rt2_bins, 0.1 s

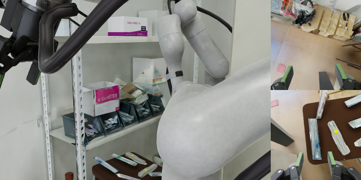R 132 -29 783, 38 55 -75, 80 -60 -4, 58. L 345 531 1168, 47 3 -88, -1 -100 -3, 91. Camera -48 917 1265, 33 -92 -21, -94 -34 0

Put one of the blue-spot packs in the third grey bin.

0 128 128 128 128 128 128 91 128 128 128 128 128 128 1
